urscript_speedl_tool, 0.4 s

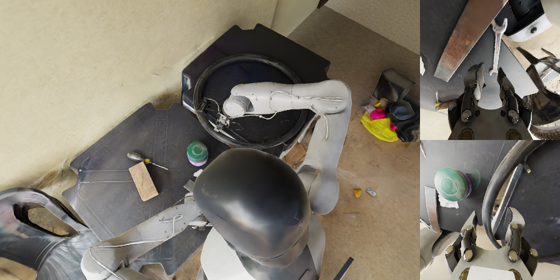R 42 1036 592, -29 95 12, 39 1 92, 62. L -27 1143 187, 9 100 2, 6 1 -100, 26. Camera 1198, 0 90 44, 100 0 0

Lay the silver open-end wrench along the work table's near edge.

speedl(in_tool([0.000, 0.000, 0.000, 0.00, 0.00, 0.00]), a=5) # right
rq_move(121) # right
speedl(in_tool([0.017, 0.013, 0.019, -0.02, 0.00, 0.08]), a=5) # left
rq_move(199) # left
